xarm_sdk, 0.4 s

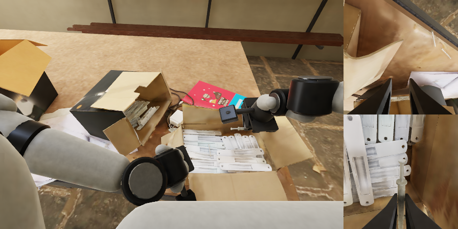R 410 -176 146, 27 1 -96, 96 5 27, 9. L 294 83 104, 39 23 -89, -46 89 3, 22. Base. Camera 65 62 553, 70 0 -71, 0 -100 0
right.set_servo_cartesian([409.9, -176.0, 146.3, 164.5, 0.4, 92.9])
right.set_gripper_position(86)
left.set_servo_cartesian([294.2, 83.3, 104.3, 178.4, 26.6, -153.0])
left.set_gripper_position(206)
base.move(0.0, 0.0, 0.0)

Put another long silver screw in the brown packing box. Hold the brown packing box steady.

right.set_servo_cartesian([417.9, -173.4, 88.1, 164.6, 0.4, 93.2])
right.set_gripper_position(0)
left.set_servo_cartesian([277.8, 176.1, 76.2, 179.4, 33.2, -131.6])
left.set_gripper_position(216)
base.move(0.0, 0.0, 0.2)
